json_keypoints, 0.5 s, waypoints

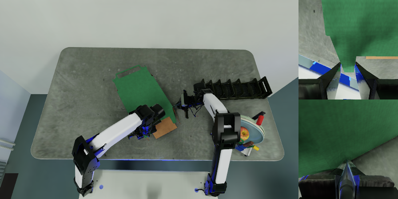R 432 -145 18, 2 73 -69, 100 -1 3, 0. L 239 25 111, -4 2 -100, 48 -88 -3, 25. Camera 15 13 959, 44 -1 -90, 2 -100 2
{"right": {"points": [429.0, -232.3, 100.5, 422.0, -144.9, 18.0, 442.0, -145.0, 18.6]}, "left": {"points": [243.7, 22.9, 231.2, 250.2, 5.6, 110.6, 228.8, 45.0, 112.1]}}

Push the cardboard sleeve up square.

{"right": {"points": [428.0, -230.1, 100.6, 419.3, -142.0, 18.9, 439.3, -142.0, 19.3]}, "left": {"points": [253.0, 6.8, 231.7, 255.2, -1.2, 111.6, 245.7, 16.4, 111.9]}}
